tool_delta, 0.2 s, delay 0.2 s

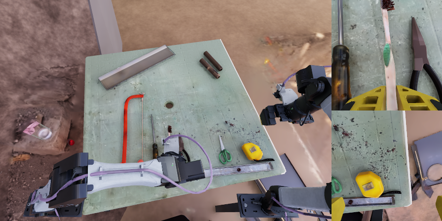R 416 608 298, 0 99 13, 100 0 6, 94. L 23 731 202, 2 80 60, 100 -5 4, 10. Camera 782, 0 87 49, 100 0 0

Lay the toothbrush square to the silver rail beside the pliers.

R500500500500500500501 L489489519506504501490
